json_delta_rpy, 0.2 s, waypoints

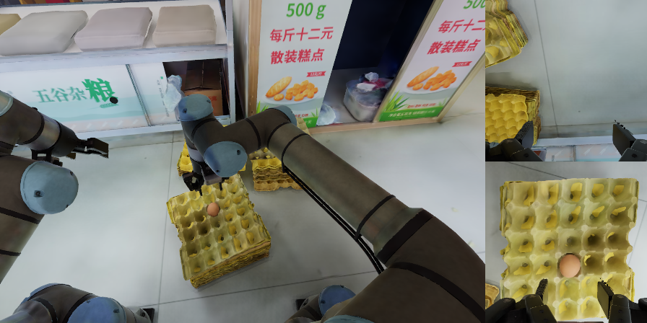R 330 31 306, 1 0 -100, -33 94 0, 58. L 379 360 428, 47 -1 -88, 0 100 -1, 87. Camera -110 -49 920, 67 -3 -74, -5 -100 0

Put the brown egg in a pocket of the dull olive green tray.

{"right": {"position": {"x": 0.0, "y": 0.0, "z": 5.2}, "rotation": {"roll": 0.1, "pitch": -0.1, "yaw": 0.0}}}
